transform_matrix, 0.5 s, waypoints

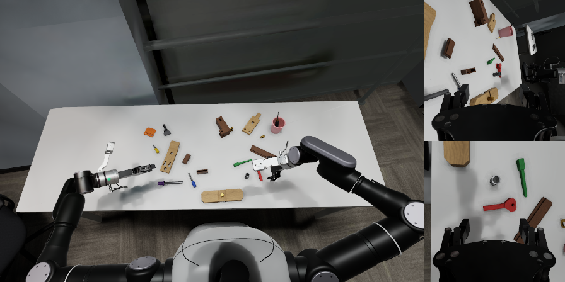R 379 -212 171, 13 27 -95, 99 5 15, 65. L 400 295 204, 31 -88 -36, -14 -41 90, 65. Camera 59 29 1159, 43 0 -90, -5 -100 -2
right matrix: -0.093 0.987 0.129 0.379 0.961 0.055 0.271 -0.212 0.260 0.149 -0.954 0.171; gripper: 0.065
left matrix: 0.940 -0.140 0.313 0.400 0.231 -0.414 -0.880 0.295 0.253 0.899 -0.357 0.204; gripper: 0.065

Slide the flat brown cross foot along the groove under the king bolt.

right matrix: -0.115 0.973 0.199 0.407 0.961 0.059 0.269 -0.286 0.251 0.223 -0.942 0.205; gripper: 0.066
left matrix: 0.939 -0.139 0.313 0.400 0.231 -0.416 -0.879 0.295 0.253 0.899 -0.359 0.204; gripper: 0.066
